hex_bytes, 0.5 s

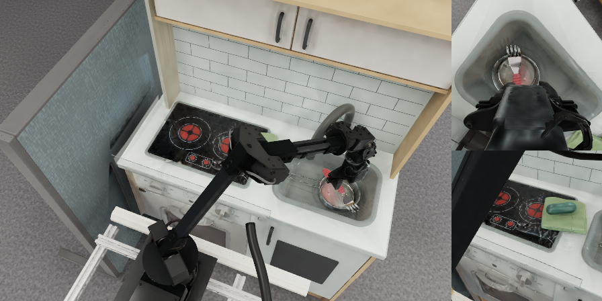R 271 753 435, -1 100 -1, -92 -1 -39, 33. Camera 859, 0 82 57, 100 0 0

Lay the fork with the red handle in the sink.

8017FB80880080080058B
